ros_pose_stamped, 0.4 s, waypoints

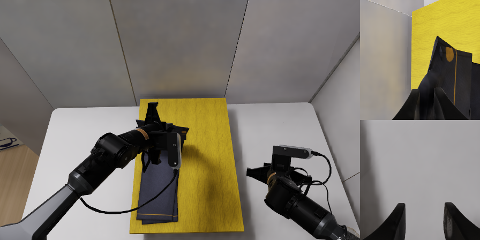R 257 -278 226, 56 -31 -77, -24 -95 21, 29. L 351 39 318, 61 -49 -62, -72 -2 -69, 11. Camera -12 15 941, 53 -1 -85, -2 -100 0
right_pose: {position: {x: 0.2571, y: -0.2776, z: 0.2256}, orientation: {x: 0.936, y: -0.084, z: 0.313, w: 0.138}}
right_gripper: {position: 0.0291}
left_pose: {position: {x: 0.3508, y: 0.0386, z: 0.3184}, orientation: {x: -0.573, y: 0.695, z: -0.425, w: 0.090}}
left_gripper: {position: 0.0113}

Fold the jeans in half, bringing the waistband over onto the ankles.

right_pose: {position: {x: 0.2570, y: -0.2773, z: 0.2257}, orientation: {x: 0.936, y: -0.084, z: 0.314, w: 0.137}}
right_gripper: {position: 0.0298}
left_pose: {position: {x: 0.3031, y: 0.0367, z: 0.3333}, orientation: {x: -0.548, y: 0.688, z: -0.468, w: 0.081}}
left_gripper: {position: 0.0000}
